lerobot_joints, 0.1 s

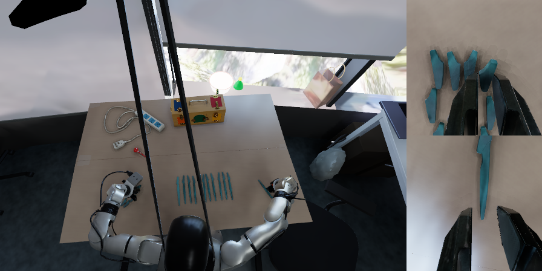R joints -93 -71 123 48 -112 -24 -61, 297 -349 60, 13 9 -99, -57 82 0, 23. L joints -18 87 -19 1 -45 48 -44, 241 307 21, 27 -19 -94, -53 -85 2, 13. Camera 42 -28 1021, 47 3 -88, 9 -100 1
{"right_j1.pos": -92.8, "right_j2.pos": -71.0, "right_j3.pos": 122.6, "right_j4.pos": 47.7, "right_j5.pos": -112.1, "right_j6.pos": -24.3, "right_j7.pos": -60.7, "right_grip.pos": 28, "left_j1.pos": -17.7, "left_j2.pos": 87.3, "left_j3.pos": -19.0, "left_j4.pos": 1.0, "left_j5.pos": -44.8, "left_j6.pos": 48.1, "left_j7.pos": -43.9, "left_grip.pos": 16}

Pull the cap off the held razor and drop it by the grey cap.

{"right_j1.pos": -88.1, "right_j2.pos": -68.9, "right_j3.pos": 120.9, "right_j4.pos": 48.3, "right_j5.pos": -109.7, "right_j6.pos": -22.9, "right_j7.pos": -56.9, "right_grip.pos": 29, "left_j1.pos": -17.7, "left_j2.pos": 87.3, "left_j3.pos": -19.0, "left_j4.pos": 1.0, "left_j5.pos": -44.8, "left_j6.pos": 48.1, "left_j7.pos": -43.9, "left_grip.pos": 34}
